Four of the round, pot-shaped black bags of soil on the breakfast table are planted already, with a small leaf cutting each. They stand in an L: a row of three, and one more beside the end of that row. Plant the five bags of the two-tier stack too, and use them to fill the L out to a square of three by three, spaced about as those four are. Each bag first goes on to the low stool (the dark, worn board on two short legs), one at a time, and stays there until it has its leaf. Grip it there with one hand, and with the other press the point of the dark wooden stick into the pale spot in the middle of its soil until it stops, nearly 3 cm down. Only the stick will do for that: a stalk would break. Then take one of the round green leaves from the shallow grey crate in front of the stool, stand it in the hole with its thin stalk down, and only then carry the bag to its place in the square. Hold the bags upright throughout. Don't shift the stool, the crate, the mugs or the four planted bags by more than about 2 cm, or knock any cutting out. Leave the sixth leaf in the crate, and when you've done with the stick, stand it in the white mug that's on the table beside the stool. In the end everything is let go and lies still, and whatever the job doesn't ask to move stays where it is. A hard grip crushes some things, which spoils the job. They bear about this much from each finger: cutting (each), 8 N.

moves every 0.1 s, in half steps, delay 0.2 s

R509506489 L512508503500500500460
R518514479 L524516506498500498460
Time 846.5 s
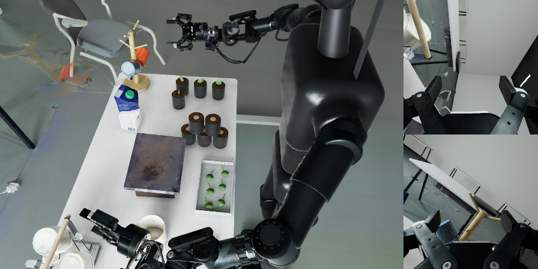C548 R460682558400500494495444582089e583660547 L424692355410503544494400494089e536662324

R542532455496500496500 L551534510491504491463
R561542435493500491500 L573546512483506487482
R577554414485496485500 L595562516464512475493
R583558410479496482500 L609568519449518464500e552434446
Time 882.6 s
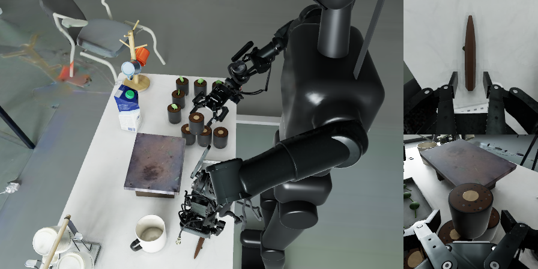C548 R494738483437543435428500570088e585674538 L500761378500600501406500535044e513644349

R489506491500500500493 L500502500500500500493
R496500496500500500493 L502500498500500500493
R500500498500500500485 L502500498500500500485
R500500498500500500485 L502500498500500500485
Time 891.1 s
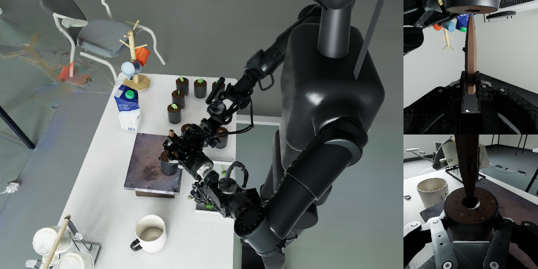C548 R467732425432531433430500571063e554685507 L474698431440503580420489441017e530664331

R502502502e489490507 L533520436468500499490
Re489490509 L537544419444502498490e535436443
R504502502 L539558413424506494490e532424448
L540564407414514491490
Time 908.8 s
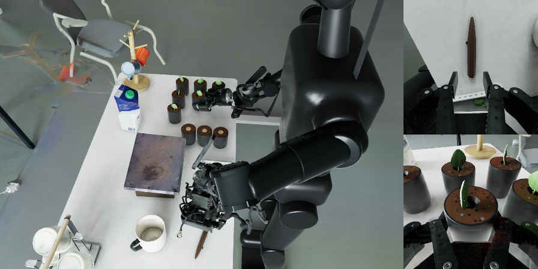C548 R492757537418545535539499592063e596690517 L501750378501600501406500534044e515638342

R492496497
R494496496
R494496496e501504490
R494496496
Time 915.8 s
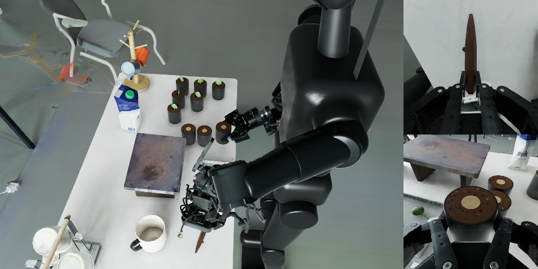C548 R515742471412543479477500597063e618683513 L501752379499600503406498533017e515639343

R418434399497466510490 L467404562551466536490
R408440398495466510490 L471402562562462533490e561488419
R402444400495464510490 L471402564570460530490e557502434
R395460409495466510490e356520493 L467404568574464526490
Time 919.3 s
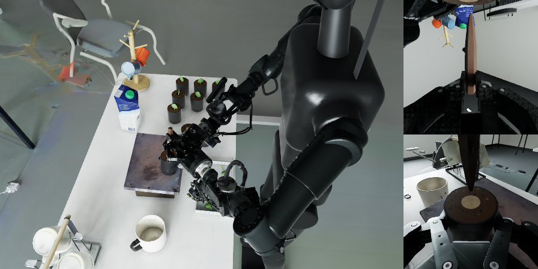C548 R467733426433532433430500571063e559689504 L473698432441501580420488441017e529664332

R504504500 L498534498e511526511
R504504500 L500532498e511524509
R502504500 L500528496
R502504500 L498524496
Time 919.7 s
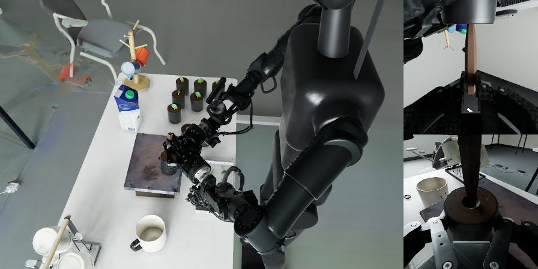C548 R467733426432532433430500571063e557687506 L473704432441501581420488441017e530668334

R502504500 L498522496
R502504500e489492507 L498514498
R502504500e489492507 L498508498
R502504500 L498508496
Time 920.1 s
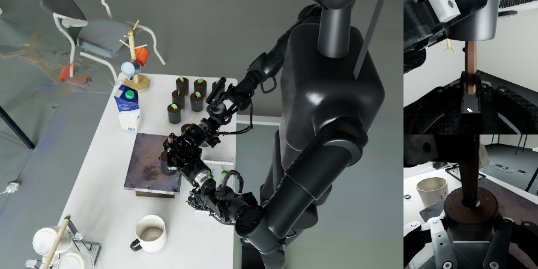C548 R467733426432532433430501571063e557687506 L473707432441500581420489442018e531670336

R502504500 L498508496
R502504500 L498508496
R502504500 L498508496
R502504500 L498508496
R502504500 L498508496
R502504500 L498508496
R502504500 L498508496
R502504500 L498506496
R502504500 L498506496
R502504500 L498506496
R502504500 L500492498
R502504500 L502476500
R502504500 L506444500
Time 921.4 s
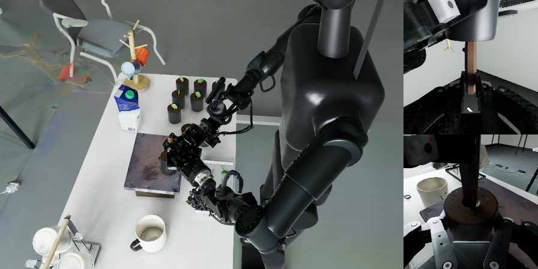C548 R467733426433532433430500571063e556686506 L473707432441501581420489442018e531670335

R502504502 L506416504
R502504502 L513428491502500504490
R500504502 L518452475498500504490
R500502502e489490507 L528494452482500501490
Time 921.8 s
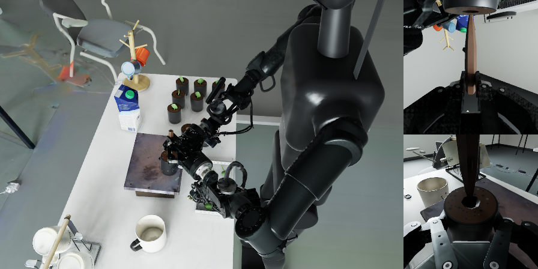C548 R467733426433532433430500571063e556686507 L474699431440503580420489441017e530664331

R502500502e487490509 L533520438470500500490
L538544421444504496490
L541556413424506494490
L540560407414514493490e521420464
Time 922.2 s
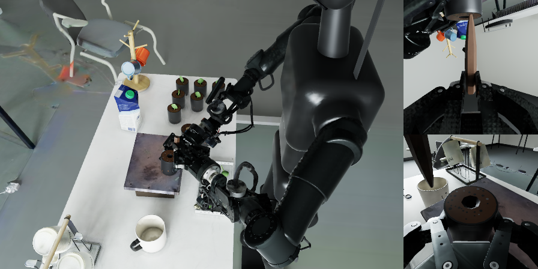C548 R467733426433532433430500571063e555685507 L480701421441519578420479444017e534656323

L541568409411522487490e507436483
L539574413415530481490
L538574421420536478490
L530578426426540472490
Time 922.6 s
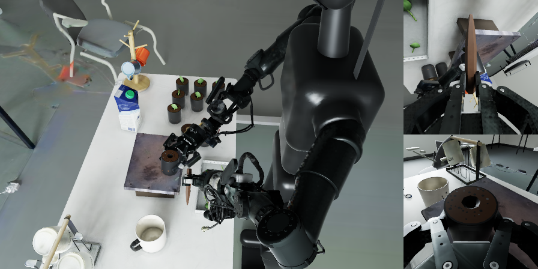C548 R468733426433532433429500571063e555685508 L490719401455570555411461476017e535642318

Re488490503 L529582438432544467490
Re488490505 L520582449446538470490
L519580461458534471490e430504595
L514582477476524478490e452520578
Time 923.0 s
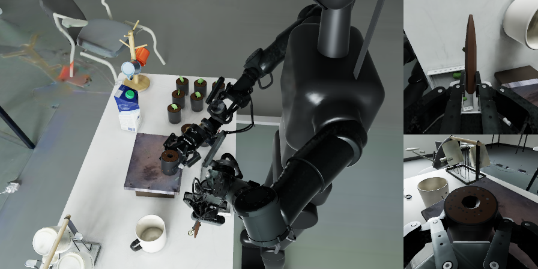C548 R468733426433532433430501571063e554684508 L498738383486598517403483519017e524638328

L505580490487516489490
L508570499496508496490
L512560505
L506542506
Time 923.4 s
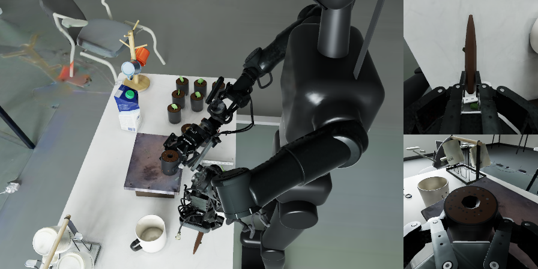C548 R468733426433532433429500571063e553684508 L500754377500600500406499533017e516643341

L506530506e494516522
L503514508e495504516
Re492494501 L501502510
Re492494501 L501498510
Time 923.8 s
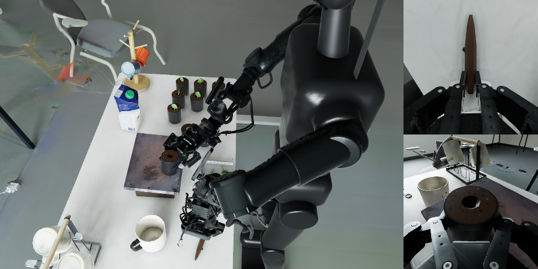C548 R468733426433532433429500571063e553684509 L501762377500600500406500533017e515648344

L501498510
L501498508
L502498506
L500498504
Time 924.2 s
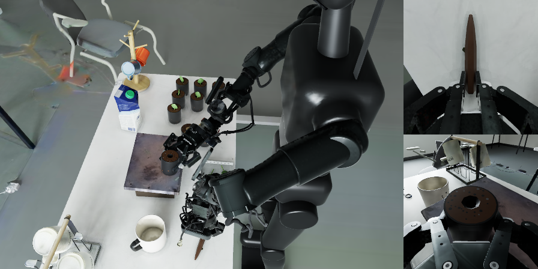C548 R468733426433532433429500571063e552683509 L501762377500600500406500534017e515648345

L500500502
L500500502
hold
hold
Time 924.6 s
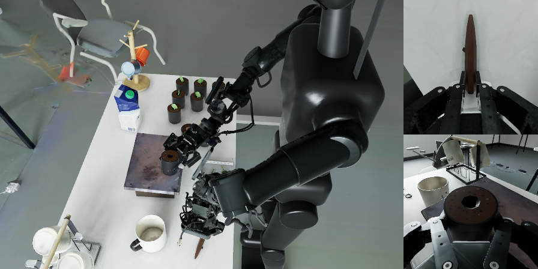C548 R468733426433532433429500571063e552683509 L501762378500600501406500534017e515648345

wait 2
L500500500498500500522
L500498500498500500522
L500498500500500498516
hold
L498482498
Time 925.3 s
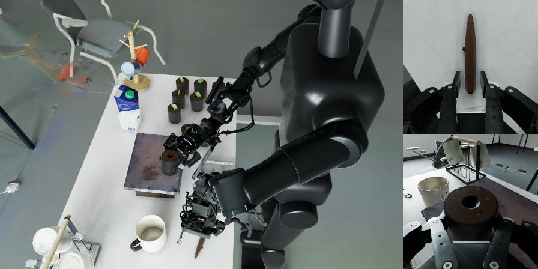C548 R468733426433532433429500571063e552683509 L501762378500600501406500535036e515648345

L498464498
L502448504500504502500
L503442510502510502500
L508452527506532504500
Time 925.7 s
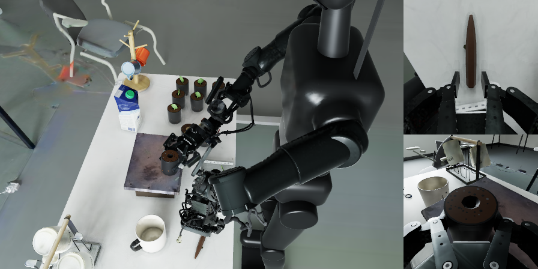C548 R468733426433532433429500571063e552683509 L501758378501600501406501535038e514645344

L509464537505550508500e488456521
L518474546507570509500e487460531
L518478552509588513500
L520484550509592515500
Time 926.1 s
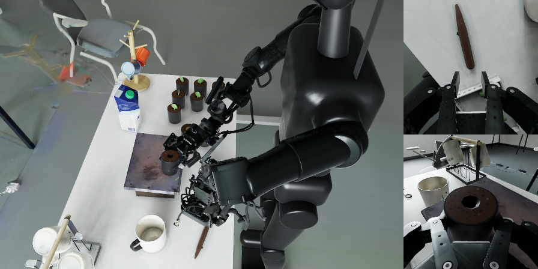C548 R468733426433532433429500571063e552683509 L503749384497600505420495559038e513636345

L522488550509592515500
L522492550509592517500
L522494550509594519500
L524496548508592521500
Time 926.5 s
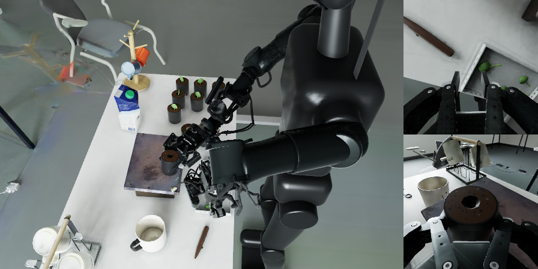C548 R468733426433532433429500571063e552683509 L506746394492598516475482595038e511631352

L524498548508590521500
L524502548508592523500
L522504548508592525500
L520506548510590529500e497510540
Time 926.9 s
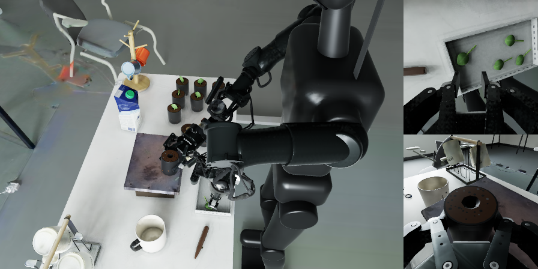C548 R468733426433532433429500571063e552683509 L511745405491595530544477587038e510629361

L518506550512588531500e497514534
L518512546512580527500
L519516544510576527500
L515522541508558523500
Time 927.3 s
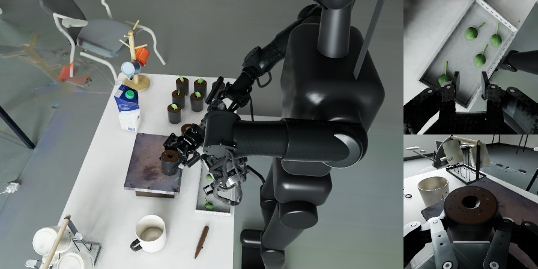C548 R468733426433532433429500571063e552683509 L515746415495590542591486539038e509631369

L513528539507542517500e499540508
L508528529503524508500e499540486
L503522516502508502500
L500512504
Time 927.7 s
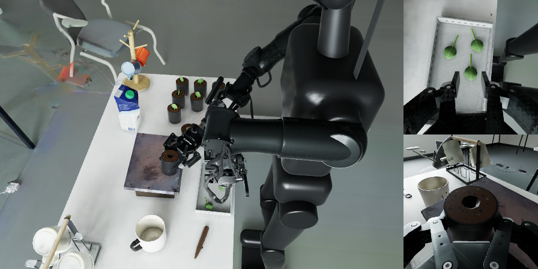C548 R468733426433532433429500571063e552683509 L518750424501587549600499500038e509636375

L500506502
hold
hold
hold
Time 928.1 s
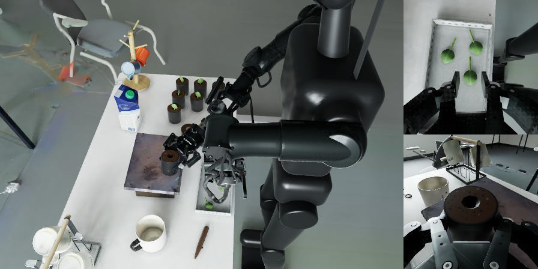C548 R468733426433532433429500571063e552683509 L518752425502587549600499498038e509639375

hold
L498514500
L498528500
L502534498e504540478
L504534498e504544472
L498528496
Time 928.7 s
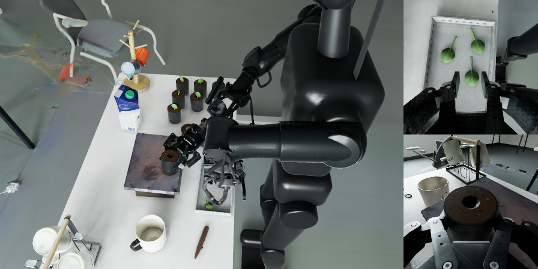C548 R468733426433532433429500571063e552683509 L518756425502587549600500497038e509642375

L498524496
L500512500
L502504500e501510488
L500500500500500500495e501506488
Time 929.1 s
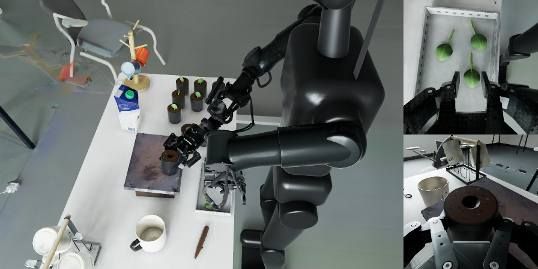C548 R468733426433532433429500571063e552683509 L518761425501587549600500498038e510648372

L496500498500498500495
L496500498500498502495
L498500498500498502495
L500500498500500500495
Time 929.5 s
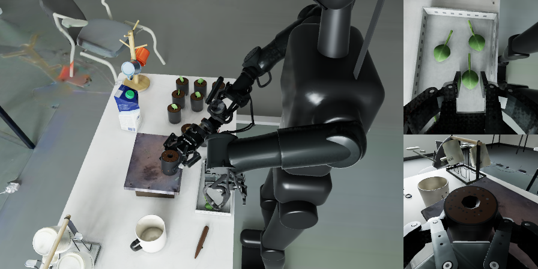C548 R468733426433532433429500571063e552683509 L518761425501587549600500497033e510649370

L500500498500500500495
hold
hold
hold
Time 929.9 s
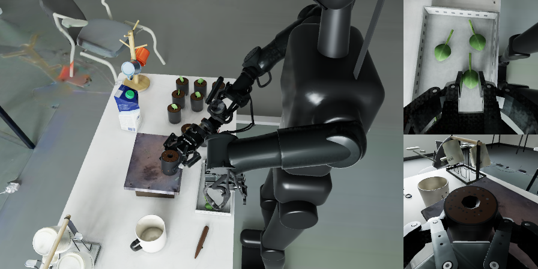C548 R468733426433532433429500571063e552683509 L518761425501587549600500498028e510649370

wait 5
L500486500
L500470500
L508456501500498498500
L516450499502496498500e497468468
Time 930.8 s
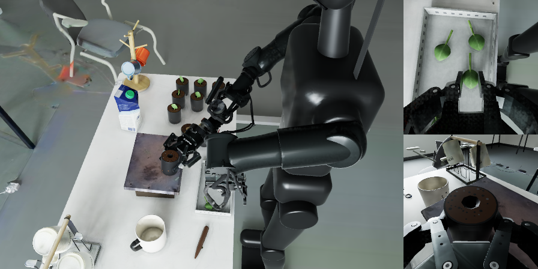C548 R468733426433532433429500571063e552683509 L518760425501587549600500498028e510648369

L532448499503482492500e500480452
L544448496505466484500
L541444495508450475500
L526440496511438469500
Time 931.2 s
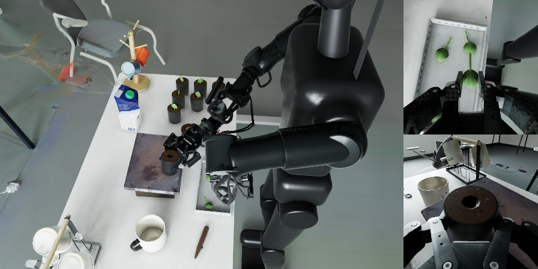C548 R468733426433532433429500571063e552683509 L523750425500586550600496507028e510642363

L506434500515426463500
L496434502517418457500
L480436500520416455500
L472438500522416456500
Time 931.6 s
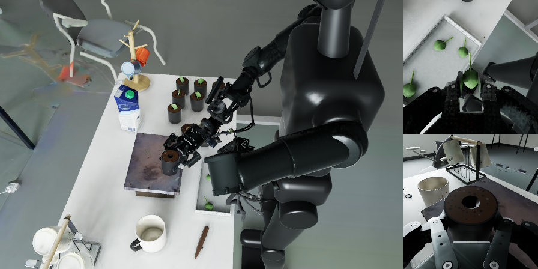C548 R468733426433532433429500571063e552683509 L528737425495582557581470550028e512641350

L464440501524418454500
L462442503526420452500
L452446502530420452500
L452450502530422452500
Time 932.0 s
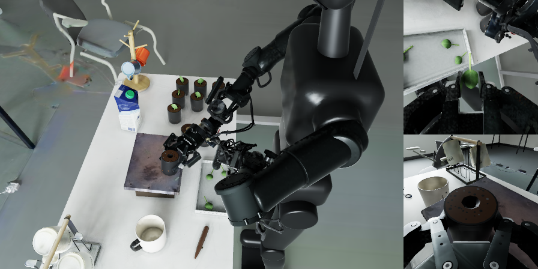C548 R468733426433532433429500571063e552683509 L522725425485576563524441577028e518642336

L446456502532422452500
L446458504536424451500e539542467
L444464502538424449500
L440468501540426449500
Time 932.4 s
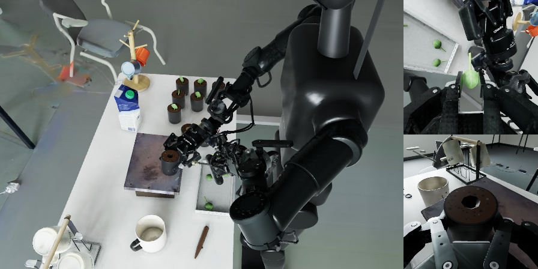C548 R468733426433532433429500571063e552683509 L512714427473568568459428556028e526647327

L436474503542428451500
L433476505546428451500
L435484507548432452500
L433490507550436452500
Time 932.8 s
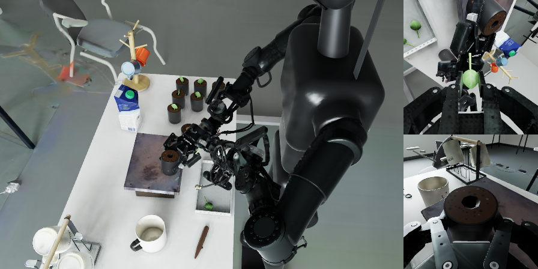C548 R468733426433532433429500571063e552683509 L498707427459560569418443501028e533657324

L429500508543446459500e510546527
L427504510537456467500e496530530
L431510507524474482500
L441516507515486493500
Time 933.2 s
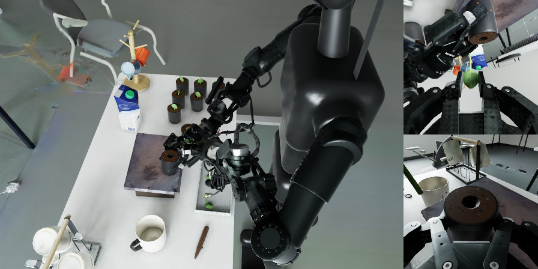C548 R468733426433532433429500571063e552683509 L484705428447553567416478450028e537669328

L464526503506494496500
L484524503
L496514502
L500506502
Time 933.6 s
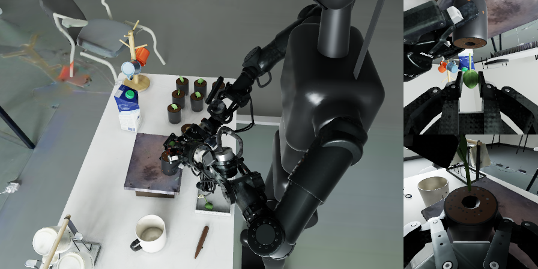C548 R468733426433532433429500571063e552683509 L474709429444550566420488441028e536672331

hold
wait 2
L498506500
L498514500
L498522498
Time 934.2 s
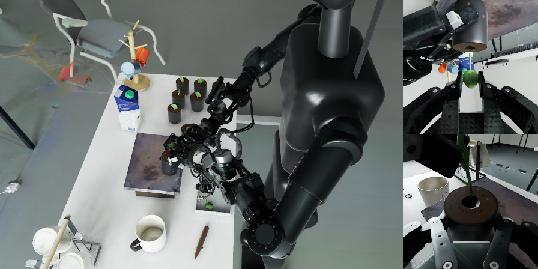C548 R468733426433532433429500571063e552683509 L474710429444550566420488441028e536672332

L498524500
L498526498
L500524498
L500522498
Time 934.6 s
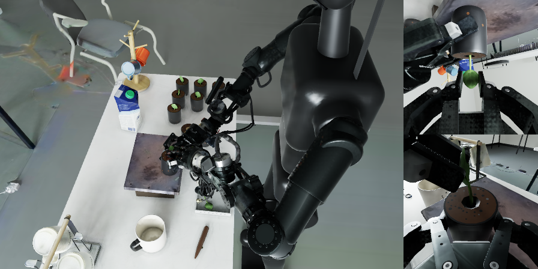C548 R468733426433532433429500571063e552683509 L474714429444550566420488441028e537673332

L498518500
L500510500
L500504502
hold
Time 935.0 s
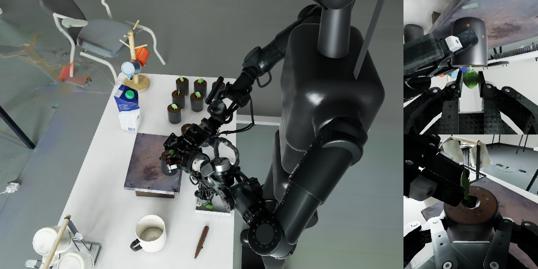C548 R468733426433532433429500571063e552683509 L473718428444550566420488441028e537674333

hold
L500498500500500500517
L500498500500500500516
L500498500500500500511
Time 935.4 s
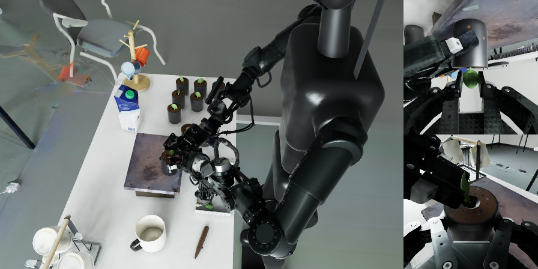C548 R468733426433532433429500571063e552683509 L473719428444550566420489441030e537674333

hold
L509484489
L518472479
L523464466
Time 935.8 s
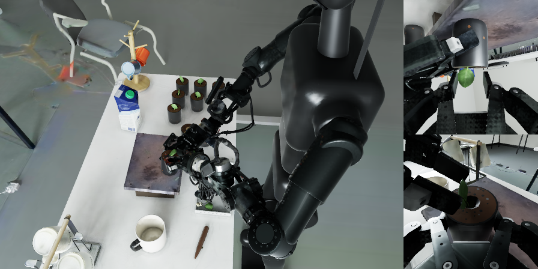C548 R468733426433532433429500571063e552683509 L474718428444550567420489441044e538674332

L529462460
L532458454
L534456453
L525468462
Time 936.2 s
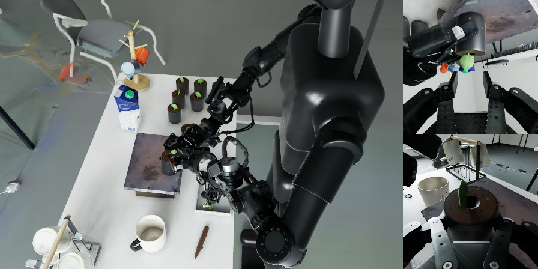C548 R468733426433532433429500571063e552683509 L479710423444549567420489441044e541670326

L516482473
L507494487
L502498494
hold
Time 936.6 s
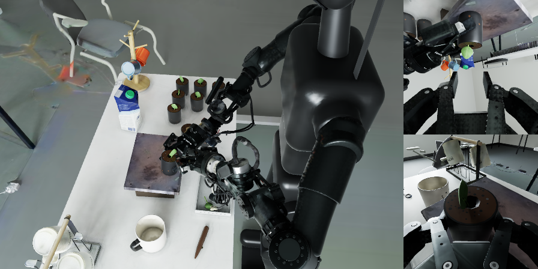C548 R468733426433532433429500571063e552683509 L484704417444549567420489441044e545664319

hold
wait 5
R498490500 L503510490498500500500
R498478500 L505518482496500500500
R501460512 L515538465482506499500
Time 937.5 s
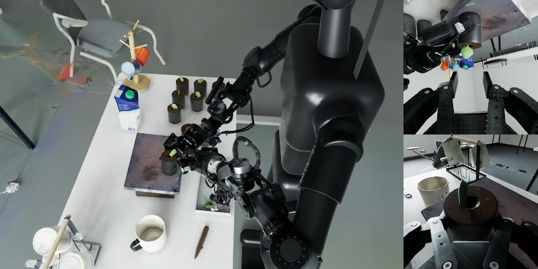C548 R468733426433532433430500571063e552683510 L484704416444550566420488441044e545664319

R502442520498502504490 L520552451470510498500
R506446547498508504490 L523562438450520496500
R515460567496514502490 L528564430436530495500
R521476592498526500490 L524564424430542492500
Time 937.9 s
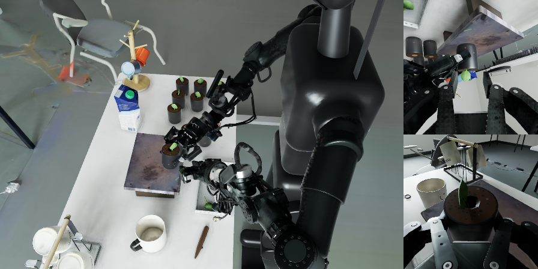C548 R468727431432534435431500573063e554681516 L488713408449562560416481449044e546660317

R524482602500536498490 L524570422427548486500e430438525
R526488606500540498490 L518568423431550482500e416436542
R526492606500540498490 L513562433439554479500
R526498606498542498490 L506558444452548478500
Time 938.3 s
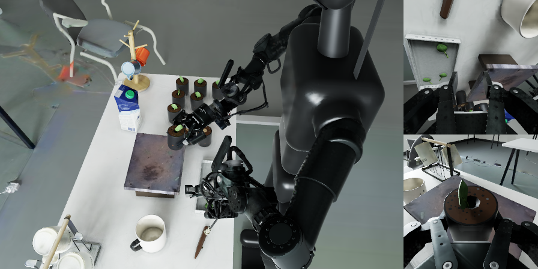C548 R472725451420536452448500586063e565680526 L497730392473590533404475490044e536650319

R526500606498542498490 L507556458462542479500
R524504604498542498490 L506556472475530484500
R522504606498542498490e573522488 L506554480485520487500e462494555
R524510606498542498490e576526476 L507542487491512493500e471490542
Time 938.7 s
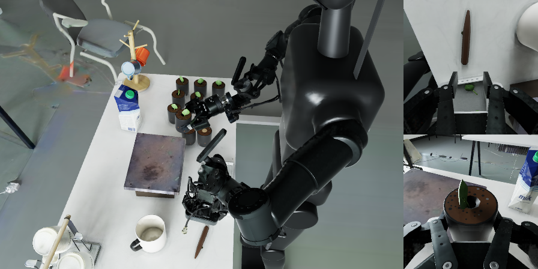C548 R478726475410539479477499597063e577680531 L500742380496600506404494527044e523644330

R526516606496544498490 L494526494494506500500
R522520598496538498490 L498512502
R519522594496534500490e547518470 L500506500
R514530575498522500490e538514473 Le489482517
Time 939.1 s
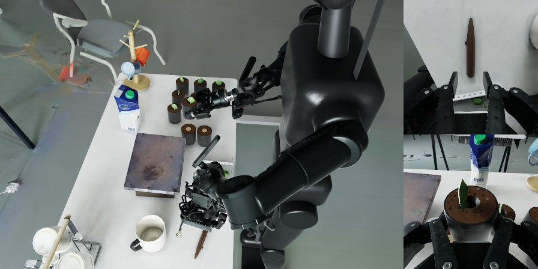C548 R483731498410542507507499600063e590684528 L501750378500600501406500534044e518643337

R510536557498512502490 Le486478519
R503548534498506504490 L494496504
R499560514 L496498504
R496560500e498530452
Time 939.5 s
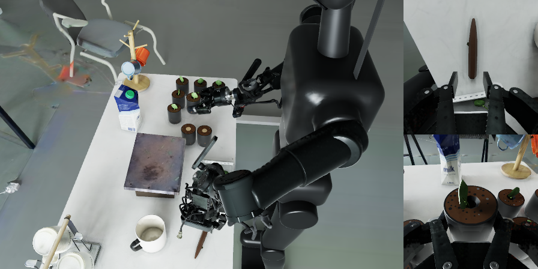C548 R487740513412544519521500598063e596686523 L501750378501600501406501534044e516642339

R490552495e496530448 Le491480517
R494542498 Le488478519
R494532496 L494496502
R488514495
